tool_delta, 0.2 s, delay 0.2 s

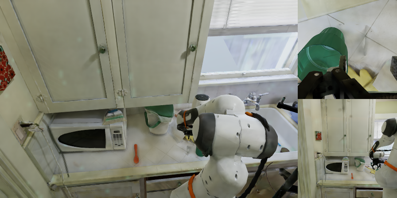R 281 898 763, 5 100 8, -98 3 17, 61. Camera 1077, 0 61 79, 100 0 0

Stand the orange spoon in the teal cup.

R518558512503494499499
